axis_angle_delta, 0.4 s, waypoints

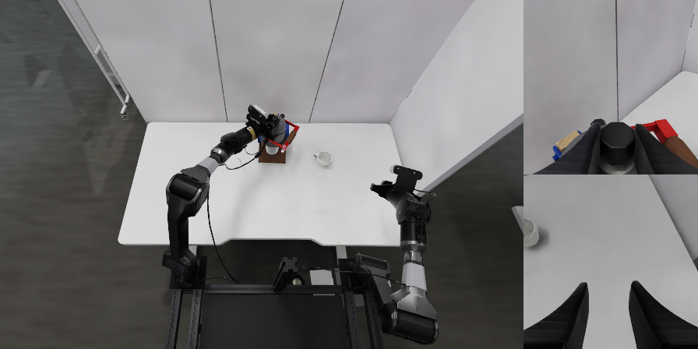R 240 -371 254, 69 -16 -70, -27 -96 -5, 29. L 518 7 244, 70 -67 -25, -70 -71 -5, 23. Camera -151 46 1043, 47 0 -88, 2 -100 1

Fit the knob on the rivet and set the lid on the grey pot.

right position: -0.4 0.0 0.0; rotation: 0.77 0.58 -0.26 0.5; gripper: 3.1
left position: 0.1 0.1 -0.1; rotation: -0.33 0.76 0.56 0.3; gripper: 0.0
